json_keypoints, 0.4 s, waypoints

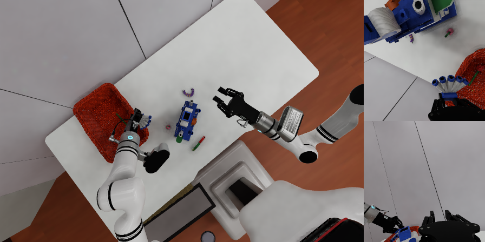R 414 -94 274, 94 34 9, 35 -91 -23, 29. L 552 162 185, 56 -30 -77, -17 87 -47, 22. Camera 381 80 825, 8 -6 -100, -61 -79 0
{"right": {"points": [302.0, -135.1, 263.2, 405.6, -72.0, 280.1, 423.0, -116.5, 268.7]}, "left": {"points": [484.5, 198.3, 276.8, 548.7, 180.2, 174.8, 555.7, 143.9, 194.3]}}

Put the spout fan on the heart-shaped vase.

{"right": {"points": [336.9, -158.6, 275.2, 433.1, -118.1, 339.1, 450.8, -158.7, 320.0]}, "left": {"points": [470.7, 114.2, 324.5, 529.6, 77.2, 226.2, 539.8, 65.5, 238.8]}}
